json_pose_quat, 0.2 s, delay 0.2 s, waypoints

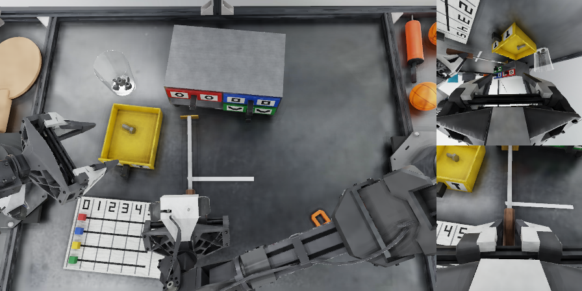R -54 62 37, 70 2 -72, 5 -100 2, 17. L 40 221 131, 45 -61 -66, 81 58 1, 79. Camera -127 -1 688, 29 1 -96, 0 -100 -1
{"right": {"position": [-0.054, 0.062, 0.037], "rotation": [0.000, 0.926, 0.028, 0.377], "gripper": 0.017}, "left": {"position": [0.040, 0.221, 0.131], "rotation": [0.370, 0.418, 0.809, -0.184], "gripper": 0.079}}

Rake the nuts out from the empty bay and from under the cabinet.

{"right": {"position": [-0.049, 0.063, 0.048], "rotation": [-0.011, 0.924, 0.025, 0.381], "gripper": 0.000}, "left": {"position": [0.040, 0.221, 0.132], "rotation": [0.372, 0.416, 0.809, -0.185], "gripper": 0.080}}
